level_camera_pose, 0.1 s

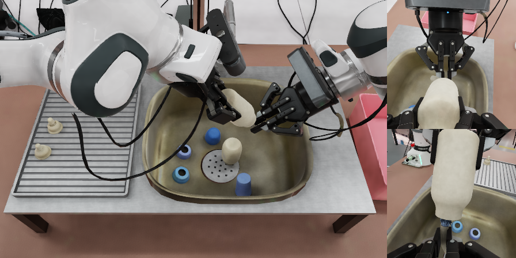R 137 582 403, -79 60 -16, -29 -12 95, 12. L 73 497 393, 58 81 12, 20 0 -98, 51. Camera 873, 0 83 56, 100 0 0
R534646351421560484471488595012 L518624348558581512520500402051

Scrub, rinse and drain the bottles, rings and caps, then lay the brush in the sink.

R539651351423562484471489595000 L518624348558581512520500402012
